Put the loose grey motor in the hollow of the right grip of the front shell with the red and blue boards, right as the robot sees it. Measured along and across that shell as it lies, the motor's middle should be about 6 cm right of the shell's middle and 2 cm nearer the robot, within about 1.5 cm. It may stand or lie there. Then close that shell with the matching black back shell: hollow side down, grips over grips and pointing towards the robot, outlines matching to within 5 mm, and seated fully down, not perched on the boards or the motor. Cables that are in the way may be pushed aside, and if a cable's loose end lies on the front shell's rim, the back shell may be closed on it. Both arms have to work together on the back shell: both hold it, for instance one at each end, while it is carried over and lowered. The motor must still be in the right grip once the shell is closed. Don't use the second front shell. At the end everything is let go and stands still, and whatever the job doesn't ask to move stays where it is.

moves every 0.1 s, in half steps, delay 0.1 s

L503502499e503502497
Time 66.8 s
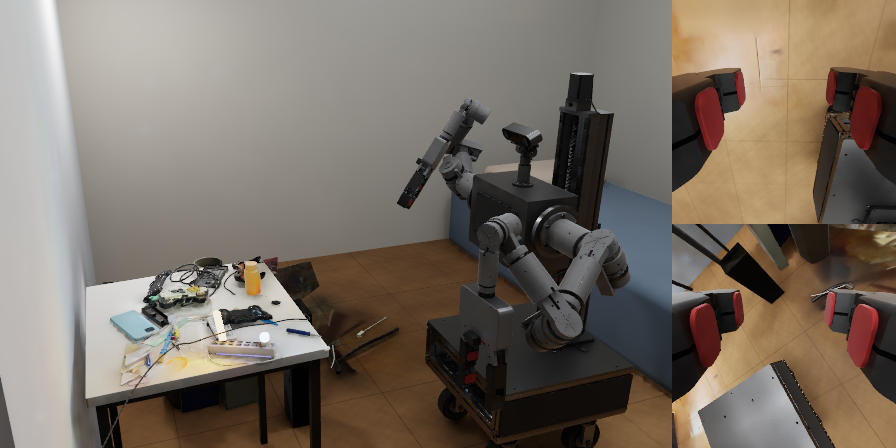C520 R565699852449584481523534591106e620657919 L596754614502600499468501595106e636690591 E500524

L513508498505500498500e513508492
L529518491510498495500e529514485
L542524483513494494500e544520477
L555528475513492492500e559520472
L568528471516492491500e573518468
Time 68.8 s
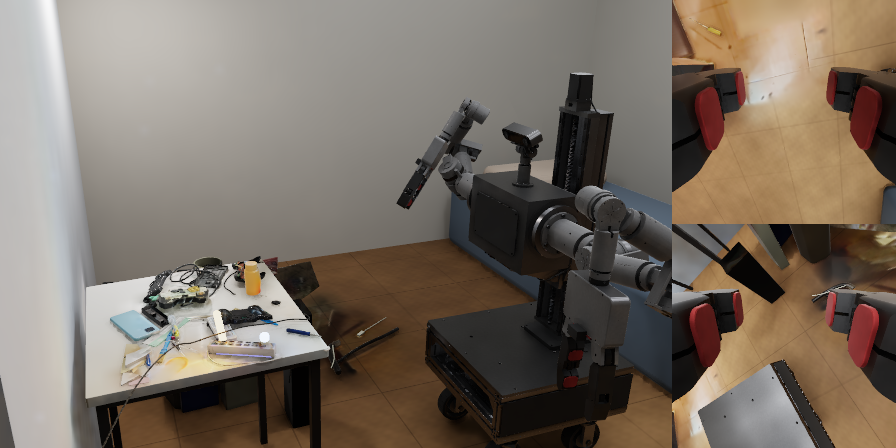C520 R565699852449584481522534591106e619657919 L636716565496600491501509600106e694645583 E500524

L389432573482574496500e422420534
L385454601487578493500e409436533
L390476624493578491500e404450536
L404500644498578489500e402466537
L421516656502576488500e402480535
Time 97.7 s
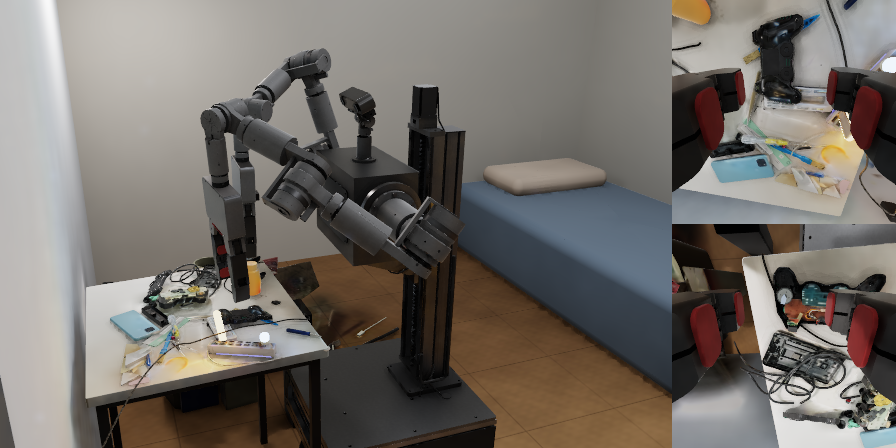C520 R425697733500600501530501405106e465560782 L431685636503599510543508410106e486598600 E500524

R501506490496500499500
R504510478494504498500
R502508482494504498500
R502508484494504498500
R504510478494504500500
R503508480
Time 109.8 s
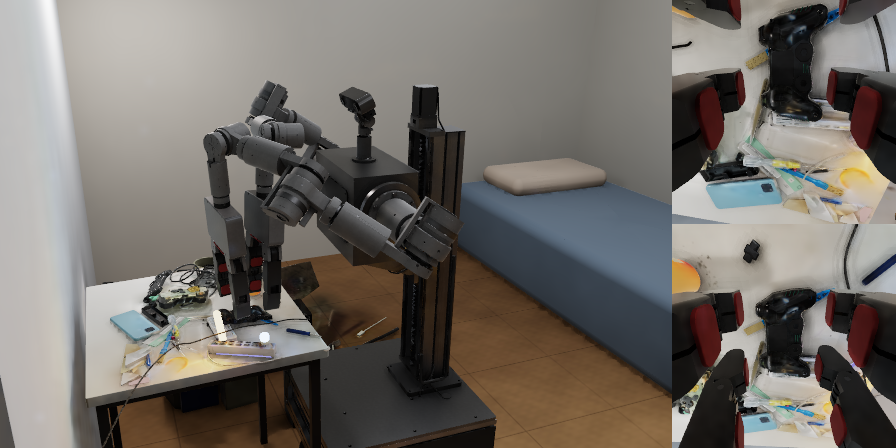C520 R447702652495600494548497413106e441594726 L429702643504599510543507410106e484601599 E500524

R497518497 L501520503
R499524497e485522495 L501524503
R499514497e486520497 L501514503e494512494
R498512499 L499512502e494512494
R498518499 L500518500
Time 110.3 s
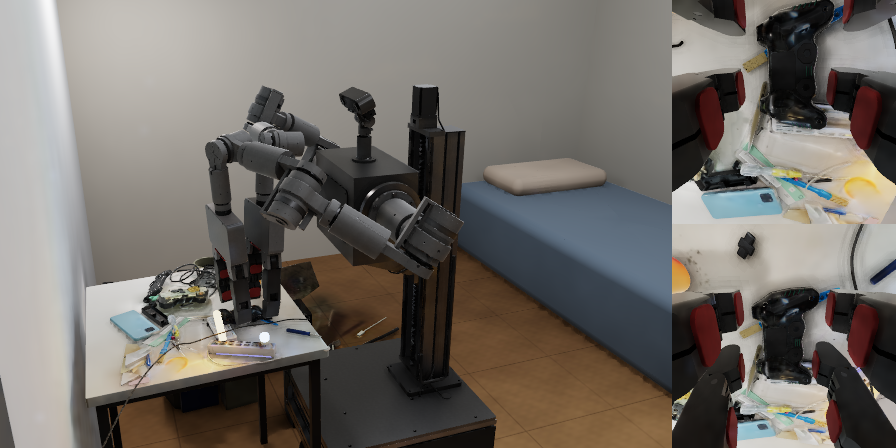C520 R446707651494600494549498413106e439597725 L430707644504599510543507410106e483602597 E500524

R501512498 L500510500
R500508500 L500506500
R500510500 L502510501
R501510498e489518496 L499510502
R500508500e489520496 L499508502
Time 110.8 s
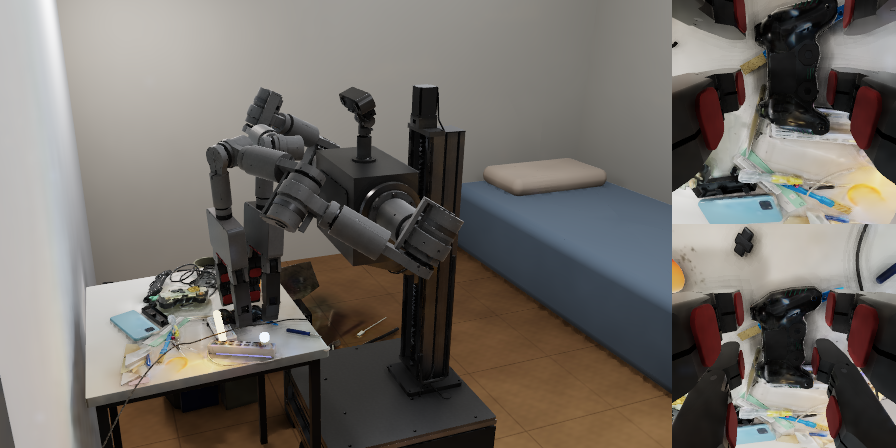C520 R446710651494600494548497412106e438598724 L430710644504599510543507410106e483602596 E500524

R500504500 L500504500500500500460
L500502500500500500460
R498500499500500500460 L500502500500500500460
R497502501500500500460 L500502500500502500460
R500502500500500500460 L498502499500502500460
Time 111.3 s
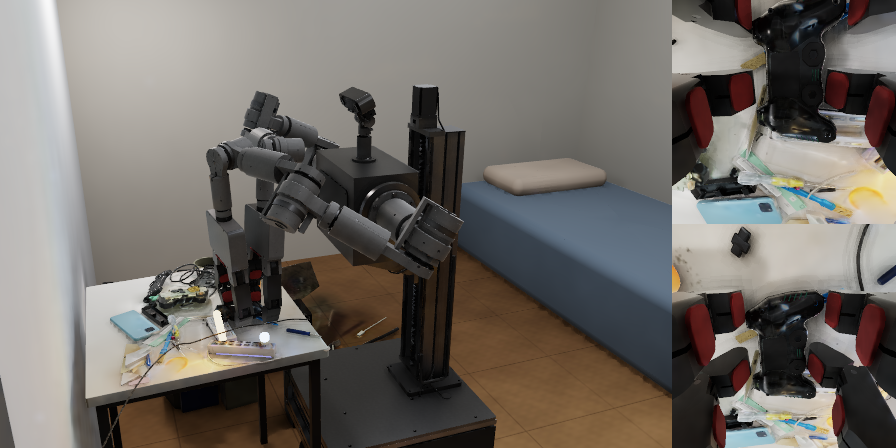C520 R447712651495600494548497412074e437601724 L429710645503599510544508411053e482603596 E500524

R500500500500500500460 L501502498500502500460
R500500500500498500460e492514497 L501502498500502500460
R500498500500498500460e492514497 L499500497500502500460
hold
hold
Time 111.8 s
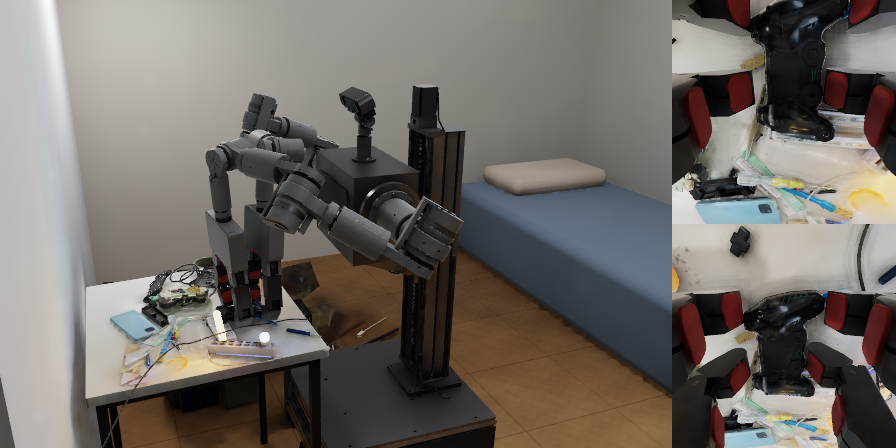C520 R446711651494600494548497412075e437602724 L429711645503599511545508411053e482603596 E500524

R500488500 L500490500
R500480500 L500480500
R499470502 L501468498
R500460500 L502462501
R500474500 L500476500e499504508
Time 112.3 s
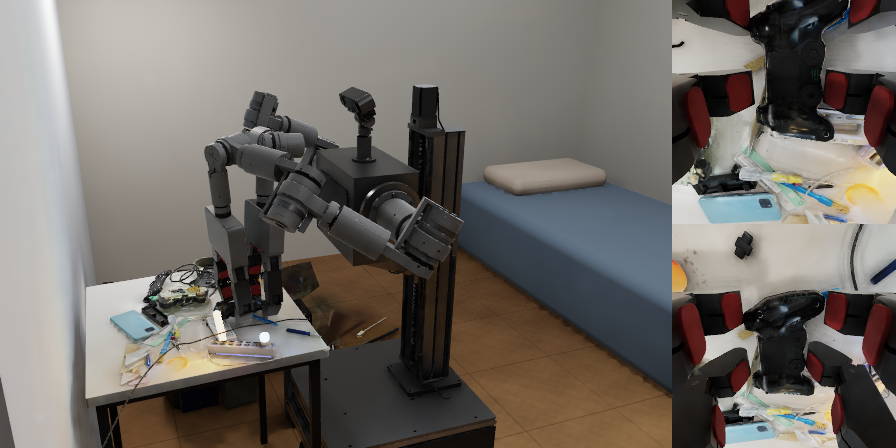C520 R446705651494600494549497413072e437600724 L429705645504599511544508411053e482603597 E500524

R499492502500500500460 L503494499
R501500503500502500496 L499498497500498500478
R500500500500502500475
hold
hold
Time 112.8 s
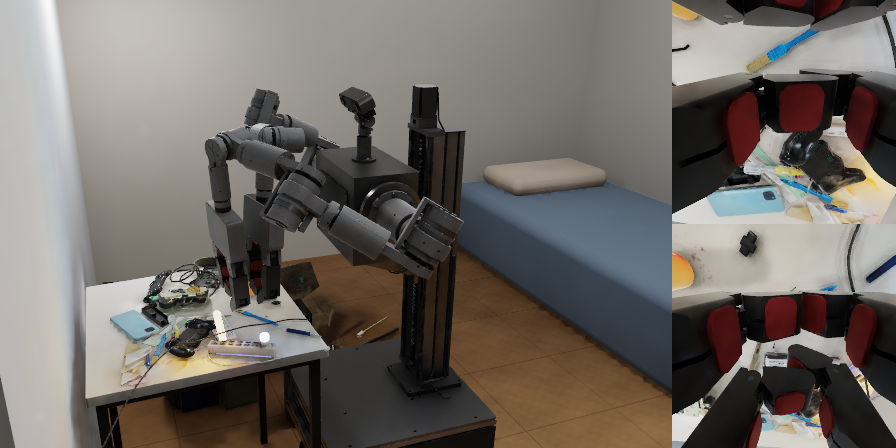C520 R446704651494600494550497413000e438599724 L430704644504599510543507410000e483603598 E500524

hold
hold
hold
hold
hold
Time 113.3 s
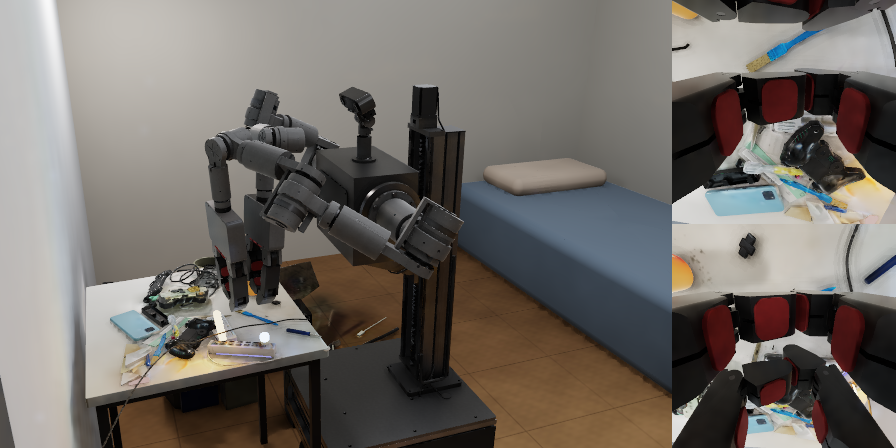C520 R446704652494600494549498413000e438599724 L430704644504599510543507410000e483603598 E500524

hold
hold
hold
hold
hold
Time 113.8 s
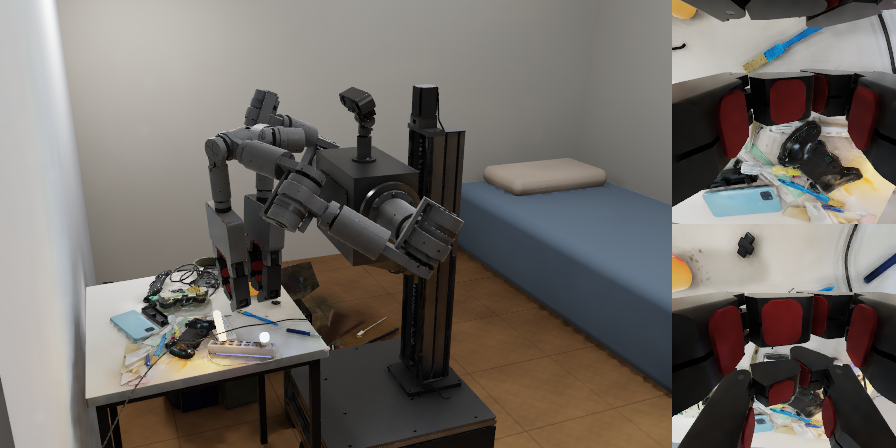C520 R447704651494600494549498413002e438599724 L429704644504599510543507410001e483603598 E500524

hold
hold
hold
hold
hold
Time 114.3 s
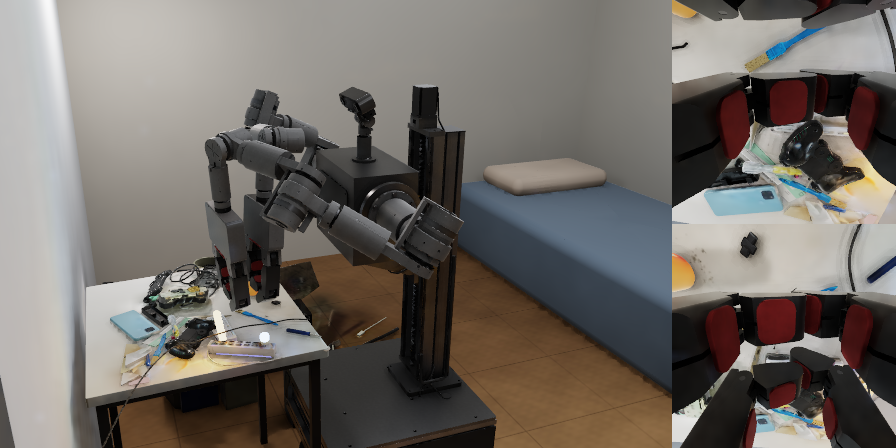C520 R447704651494600493549497413000e438599724 L430704644504599510543507410000e483603598 E500524

hold
hold
hold
hold
hold
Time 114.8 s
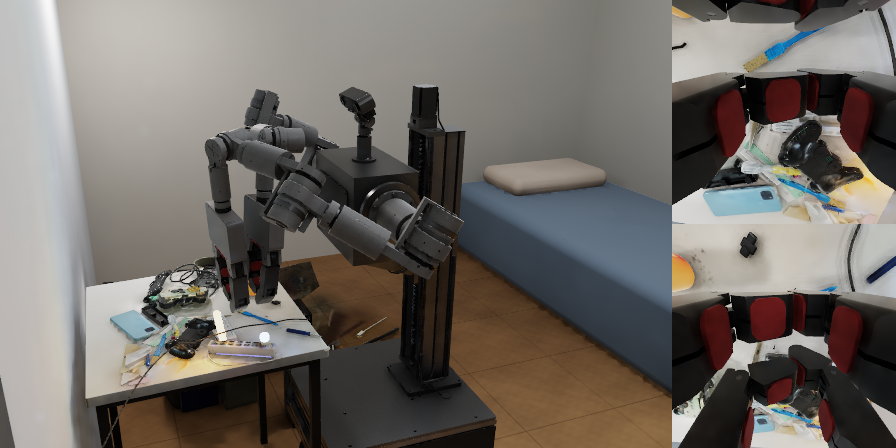C520 R446704651494600494549498413000e438599724 L429704644504599510543507410000e483603598 E500524

hold
hold
hold
hold
hold
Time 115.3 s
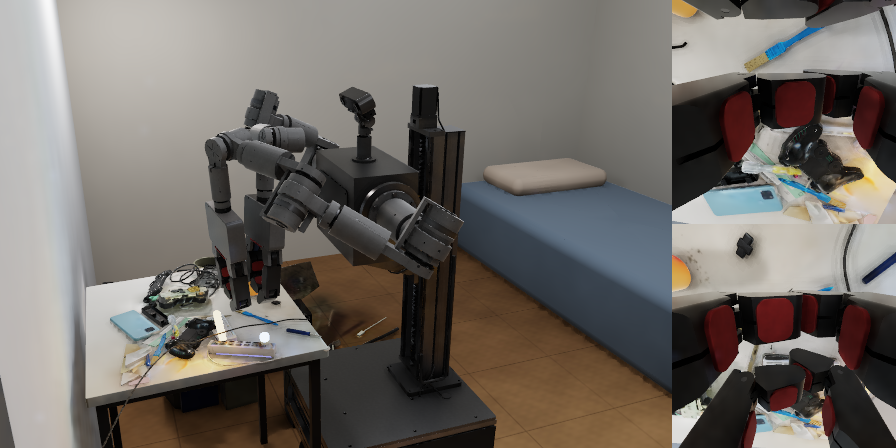C520 R446704651494600494549498413001e438599724 L430704643504599509543507410001e483603598 E500524

hold
hold
hold
hold
hold
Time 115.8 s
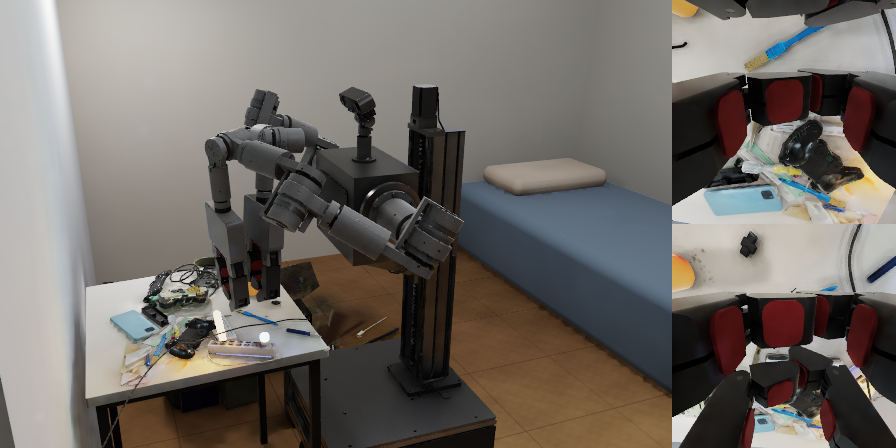C520 R447704650495600493549497413001e438599724 L429704644504599510543507410000e483603598 E500524

hold
hold
hold
hold
hold
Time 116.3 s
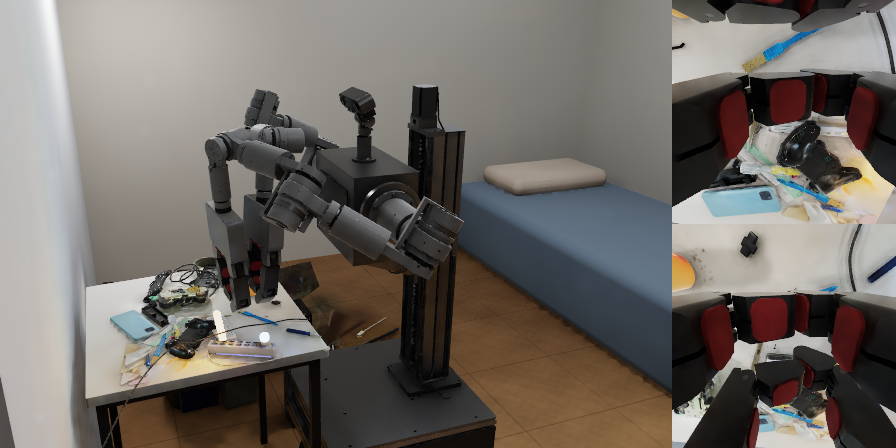C520 R446704651494600494549498413000e438599724 L429704644504599510543507410001e483603598 E500524

hold
hold
hold
hold
hold
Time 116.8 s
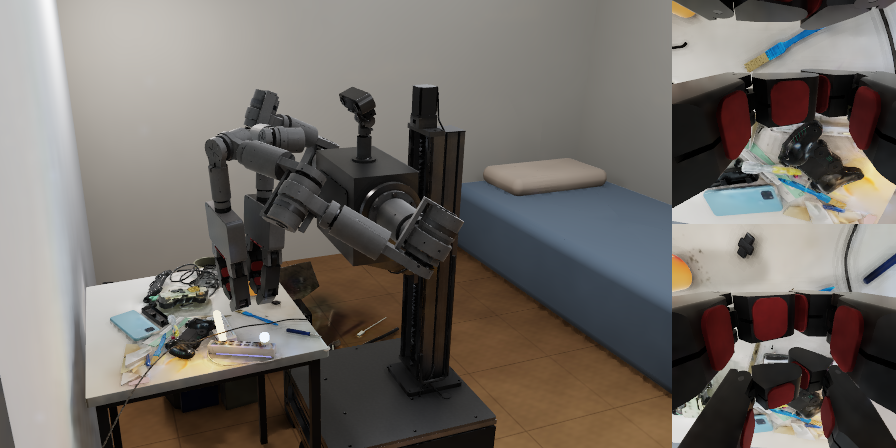C520 R446704651494600494549498413000e438599724 L430704643504599509543507410000e483603598 E500524

hold
hold
hold
hold
hold
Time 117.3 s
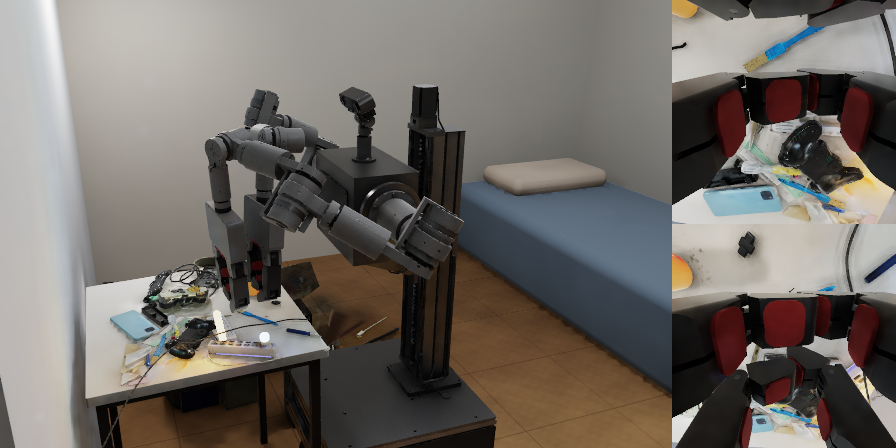C520 R447704651494600494549497413002e438599724 L429704644504599510543507410000e483603598 E500524

hold
hold
hold
hold
hold
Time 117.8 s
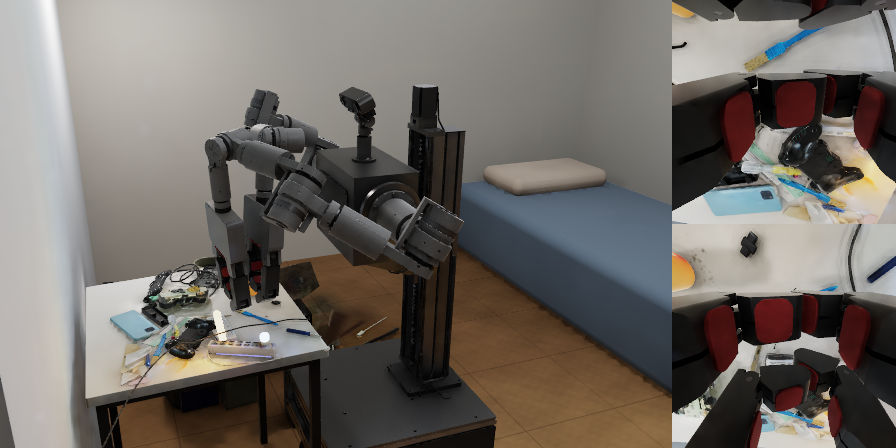C520 R447704651494600494549497413000e438599724 L430704643504599509543507410001e483603598 E500524

hold
hold
hold
hold
hold
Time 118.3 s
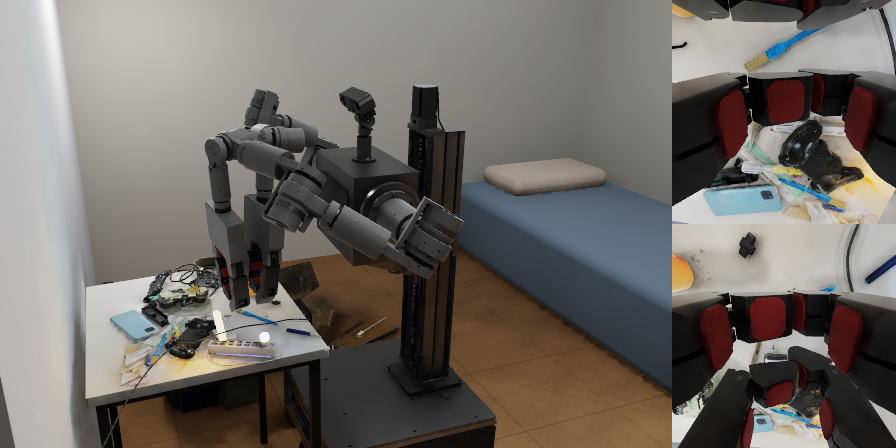C520 R446704651494600494549498413000e438599724 L430704644504599510544507410000e483603598 E500524

hold
hold
hold
hold
hold
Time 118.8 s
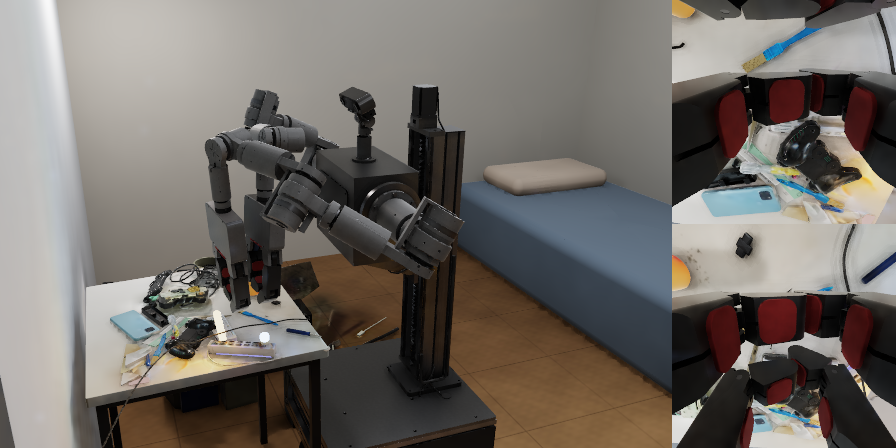C520 R447704651494600494549498413001e438599724 L429704644504599510544507410001e483603597 E500524

hold
hold
hold
hold
hold
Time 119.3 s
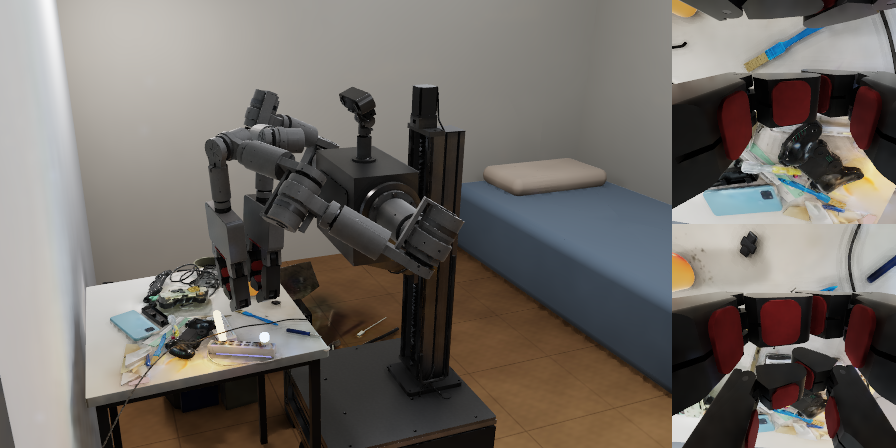C520 R447704650495600493549497413001e438599724 L430704643504599509544507410000e483603597 E500524

hold
hold
hold
hold
hold
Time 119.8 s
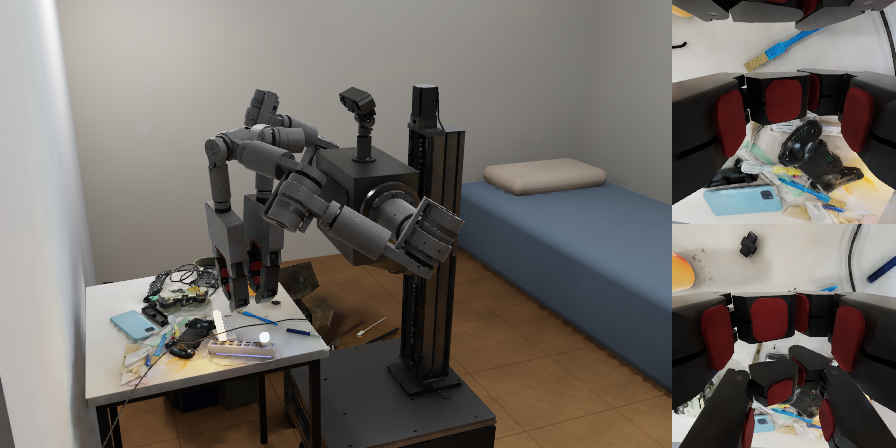C520 R446704651494600494549498413000e438599724 L429704644504599510544507410000e483603597 E500524

hold
hold
hold
hold
hold
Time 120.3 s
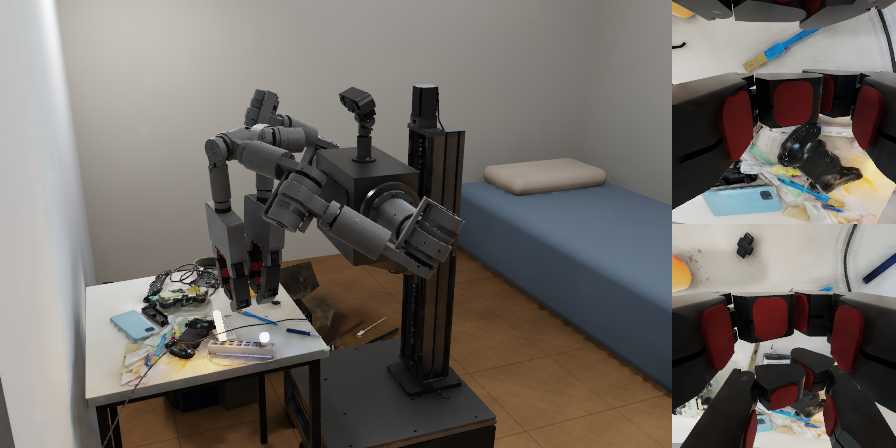C520 R446704651494600494549498413001e438599724 L430704644504599510544507410001e483603597 E500524

hold
hold
hold
hold
hold
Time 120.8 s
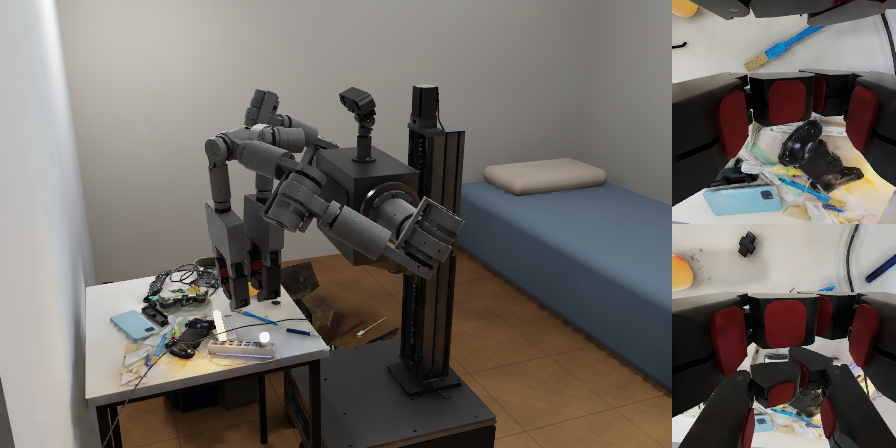C520 R447704651494600494549497413002e438599724 L430704644504599510544507410000e483603597 E500524

hold
hold
hold
hold
hold
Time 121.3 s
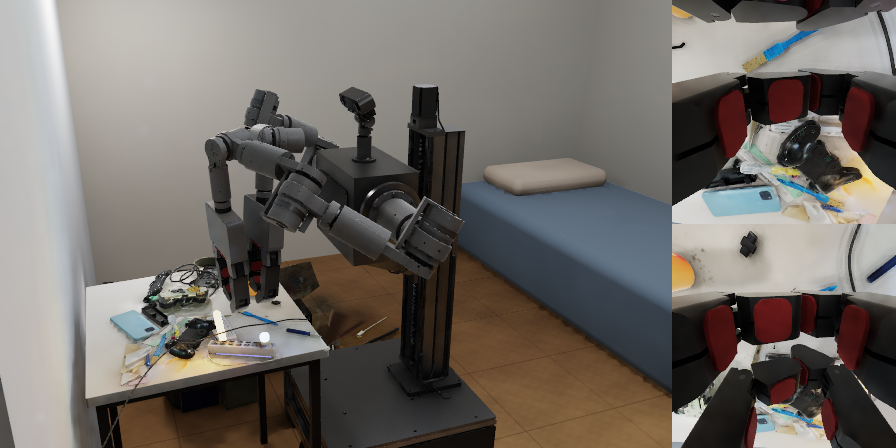C520 R447704651494600494549497413000e438599724 L429704644504599510544507410000e483603597 E500524

hold
hold
hold
hold
hold
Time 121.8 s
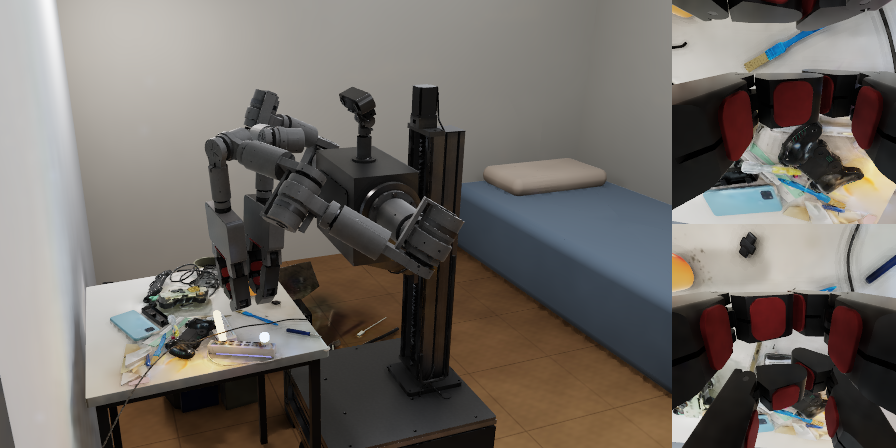C520 R446704651494600494549498413000e438599724 L430704643504599509544507410001e483603597 E500524

hold
hold
hold
hold
hold
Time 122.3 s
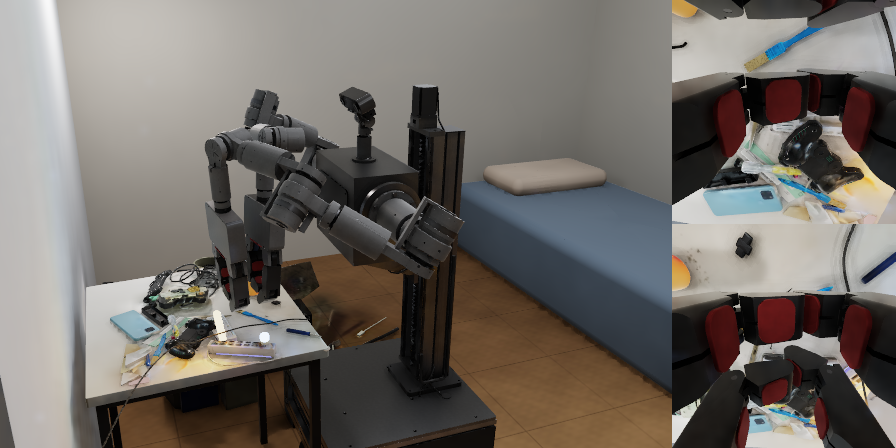C520 R446704651494600494549498413001e438599724 L430704644504599510544507410000e483603597 E500524

hold
hold
hold
hold
hold
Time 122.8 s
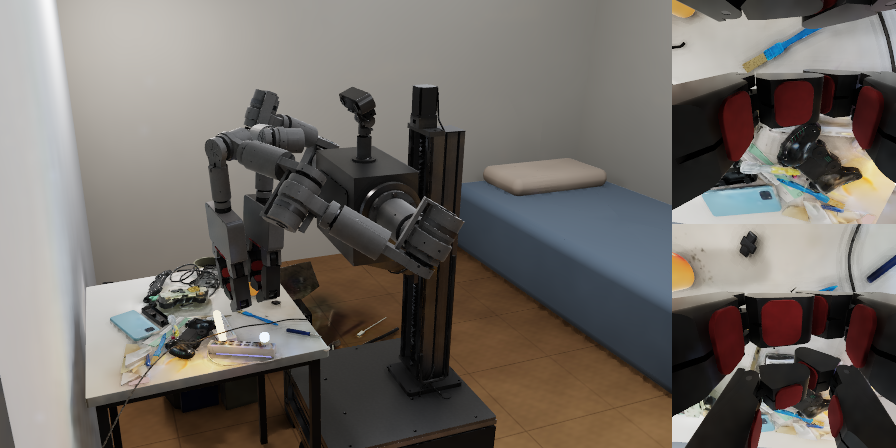C520 R447704650495600493549497413001e438599724 L430704644504599510544507410001e483603597 E500524

hold
hold
hold
hold
hold
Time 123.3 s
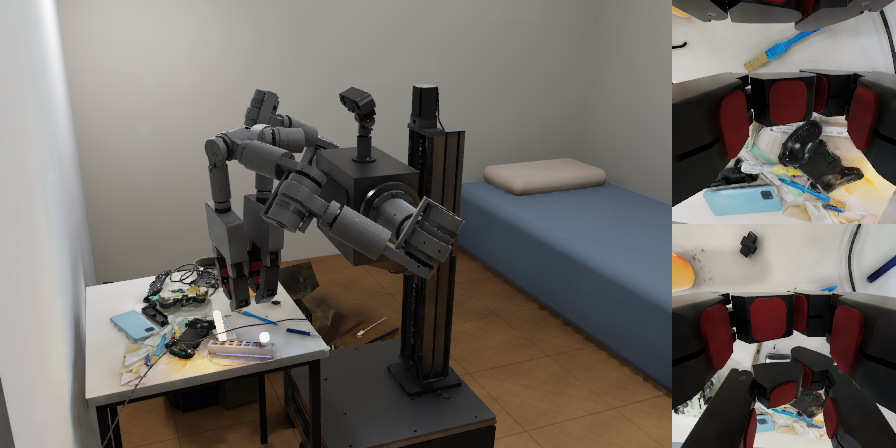C520 R446704651494600494549498413000e438599724 L430704644504599510544507410000e483603598 E500524

hold
R499482504500498500540 L494478494500498500540
R499462504500496500540 L488456487500496500540
R498456506500494500540 L484450484499492502540
R498456506500492500540 L483448483497488501540
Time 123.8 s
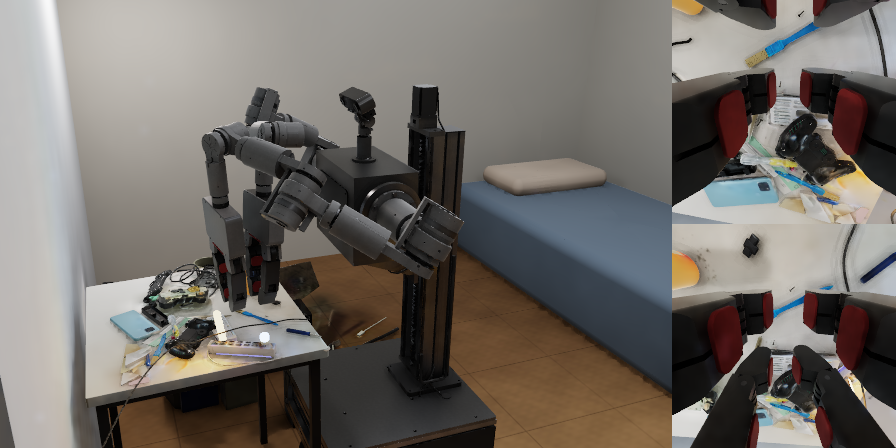C520 R446698652494600494551497414039e438596725 L428698642503599511547508412046e483601599 E500524

R498458506500486500540e485450507 L478452479496480499540e497446503
R497454508500482500532e488456509 L475452476496474499533e499454504
R496456511500476500540e481458512 L471458475496468501523e496460501
R492458516500472500507 L468464470496466501506
R492468516500476500500 L473474474497474501500
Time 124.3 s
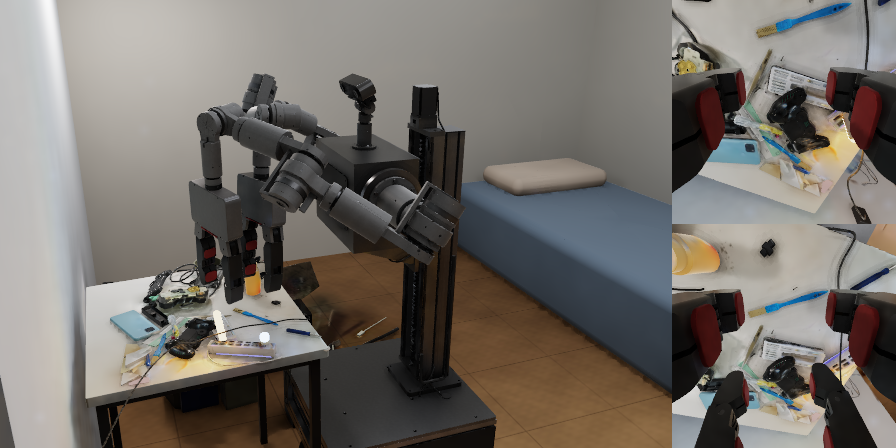C520 R445687654496600493567497426106e436587728 L421686635498600508567507426106e484592600 E500524

R493480514500480500500e488488517 L480484480497480501500e499492502
R492488516500482500500 L481492483498482499500
R492488516500484500500 L481490483498482499500
R497490509500490500500e493492508 L489492490498490499500e499494502
R496496511500490500500 L489496490498490499500
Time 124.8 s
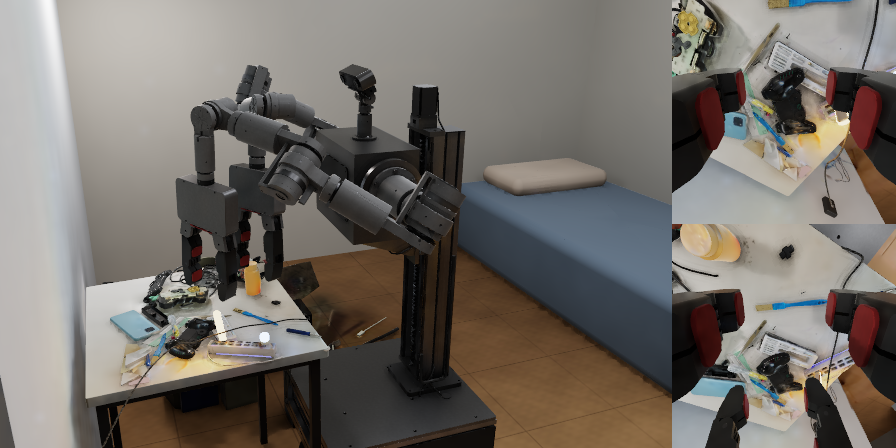C520 R443683658497600492577497437106e431583732 L416683630496600506578507438106e483588600 E500524

R492494516500486500500 L483494483498484499500
R491490518501482498500e485492518 L481492481499482502500e497498501
R491496518501482498500 L483496483498484499500
R496498511500490500500 L489498490498490499500
R495494509500492500500e492494512 L489494490500492500500e497496501
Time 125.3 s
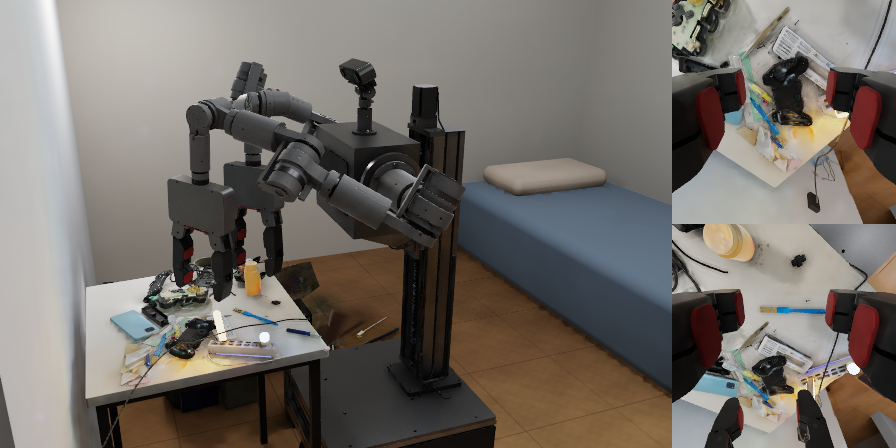C520 R442683662499600493585497448106e427581736 L412682626494600504585508449106e482586600 E500524

R493498513500490500500e491500514 L486496486500490500500e497504501
R493498514500488500500 L486496486498490499500
R493498513500488500500 L487498489498492499500
R494494511500490500500 L489494490498492499500
R494498511500492500500 L491498490498492499500
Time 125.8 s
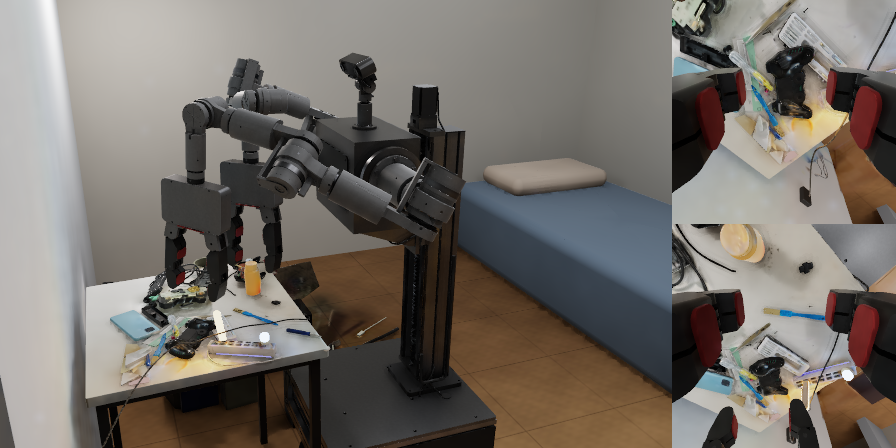C520 R440682665500600492590497457106e424578739 L409681623492600503589508456106e481585601 E500524

R497496508500494500500e495492509 L492496493e496498499
R498500506500494500500 L492498493501496498500
R498498506 L492498493
R495496507500496500500e495492509 L494496494e497494501
R495498507500494500500 L493498495498498499500
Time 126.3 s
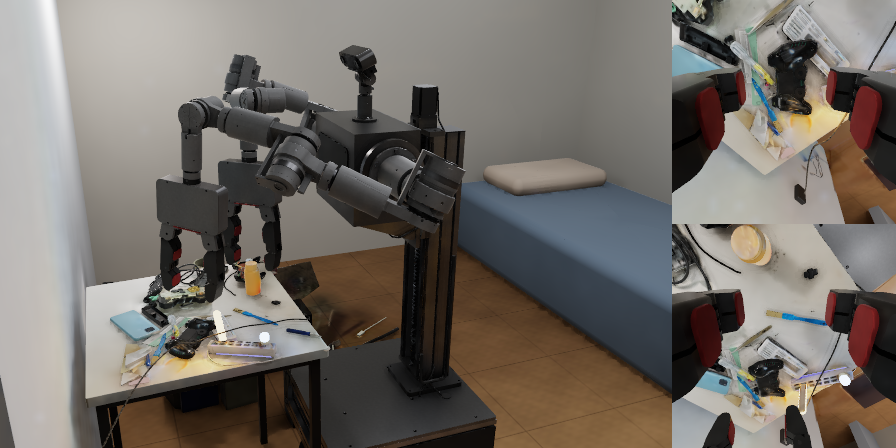C520 R439682667500600492592497461106e422576741 L407681620493600503591508459106e480583600 E500524

R498498506 L493498495
R499496504500496500500e495494507 L495496496500498500500e498498499
R497500503e496500505 L497500497e498504499
R497500503 L498500495499498497500
R499500504500498500500 L495498496
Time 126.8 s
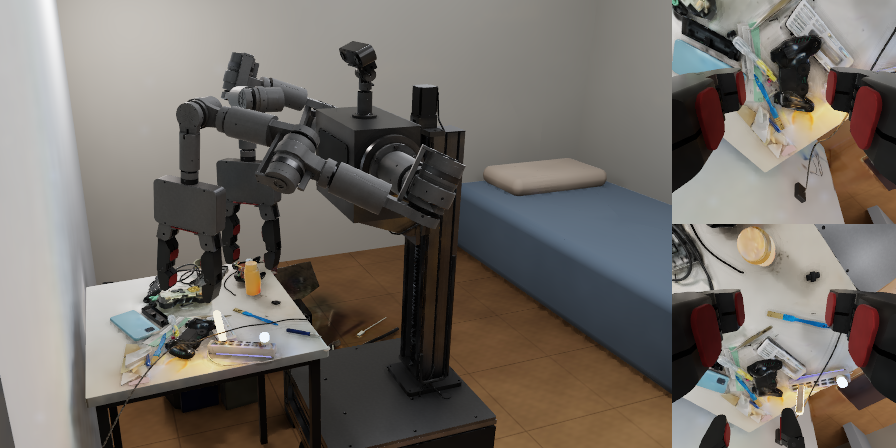C520 R439682668500600492593497464106e421575743 L405681619492600502591508460106e479582600 E500524

R499496504e500504506 L494496498500498500500e502506501
R499498504500496500500e498498506 L496500499e500502500
R499498504 L496500492e501498504
R499500504 L496498499501498498500
R499500504500498500500 L496498499
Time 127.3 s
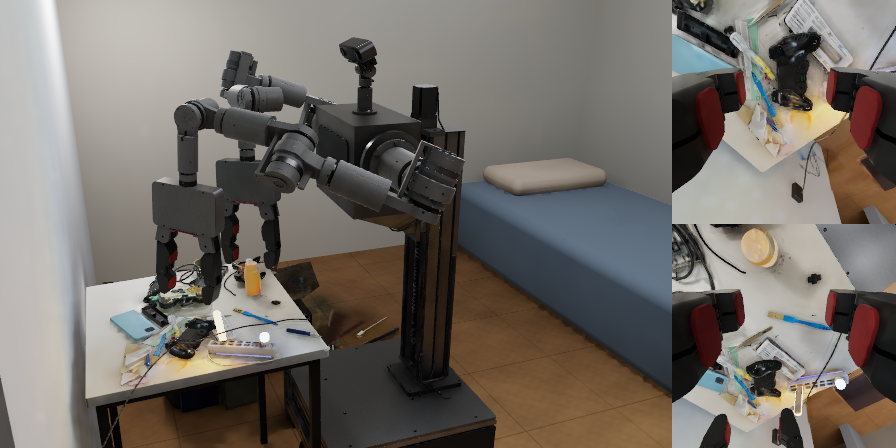C520 R438682669500600492594497466106e420573744 L405681619492600503592508462106e479581600 E500524

R499498504 L496498499
R499496504500498500500e501504504 L497496497e502506501
Re498500506 L497498497498498499500e500500500
R497500503500496500500 L494500494
hold
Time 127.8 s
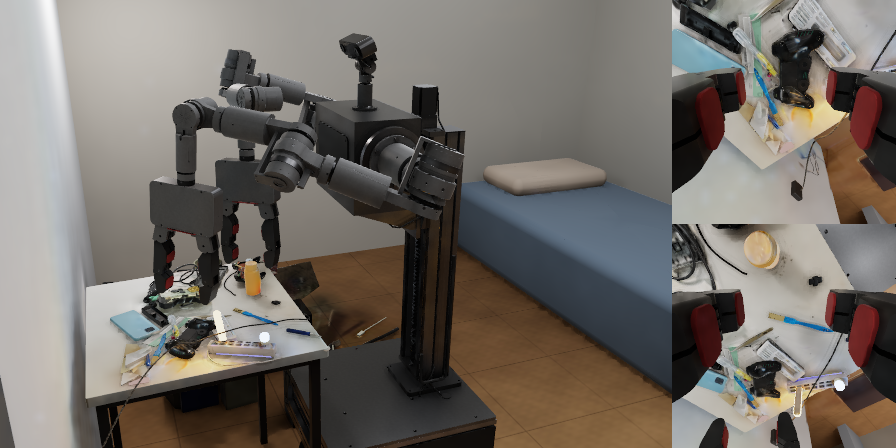C520 R438682670501600492595497469106e419573744 L404681617492600502593508463106e478581600 E500524

hold
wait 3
B498498494
B495498489
B492497484
B490497481
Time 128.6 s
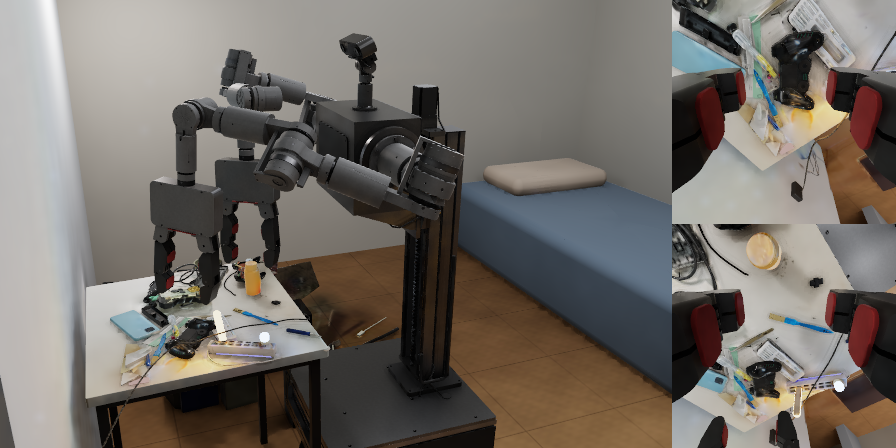C520 R438682672500600492595497468106e420572746 L404681619492600502592508462106e478581601 E500524

B489496479
B488496478
B488496478
B488496477
B488496477
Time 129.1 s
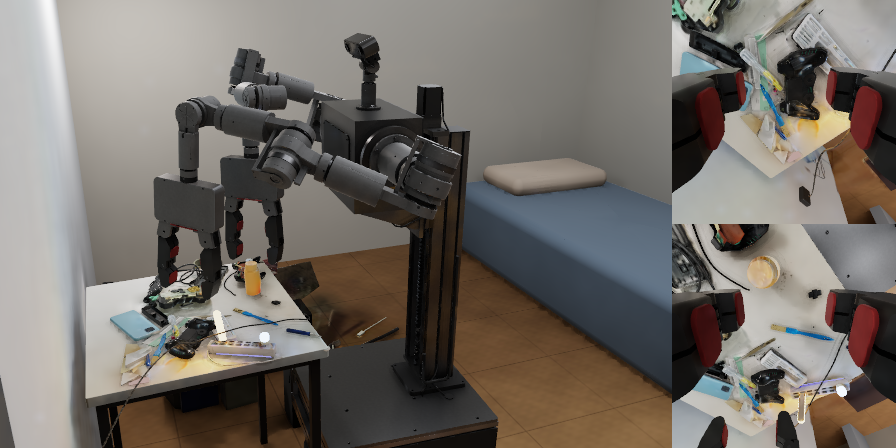C520 R440682678500600492593497464106e426572753 L404681628492600502590508458106e477580606 E500524

B488496477
B488496478
B488496478
B488496478
B488496478
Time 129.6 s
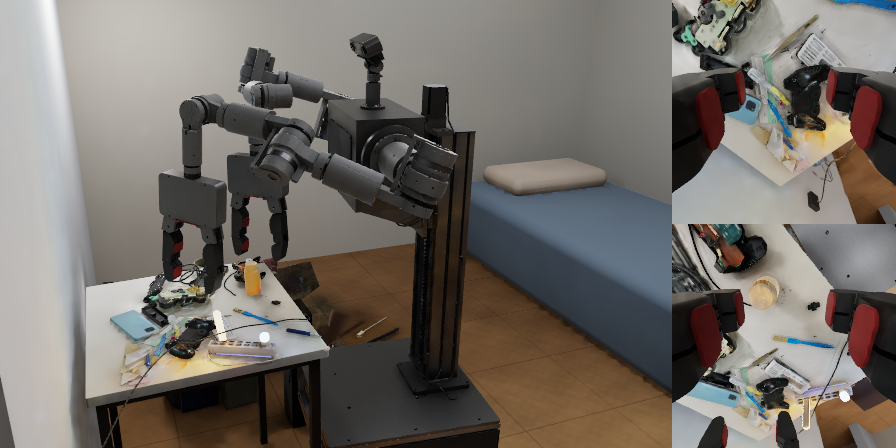C520 R443682685500600492591497459106e432572760 L405681636493600503588508453106e476580611 E500524

B491497483
B494498488
B496498493
hold
hold
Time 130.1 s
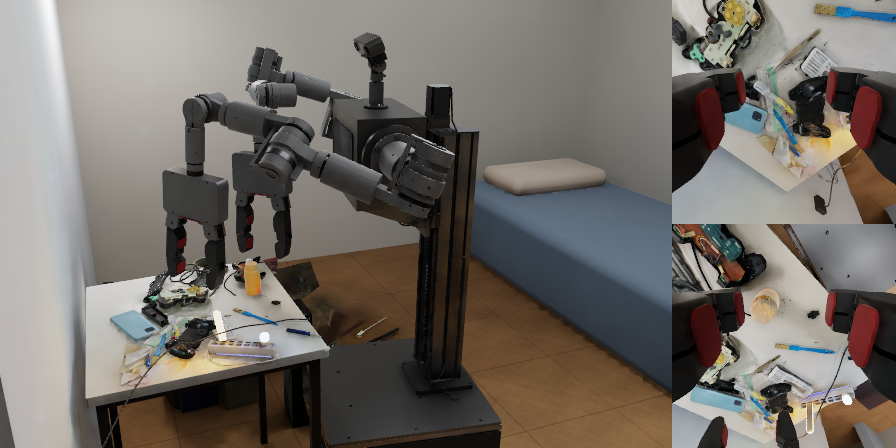C520 R445682689499600492590497456106e436572765 L405681641493600503587508451106e476580613 E500524

hold
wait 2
R496498507 L500502488498498502500
R493498513 L499504475496496501500
R489500514 L497502473495496503500
R492500511 L500502482
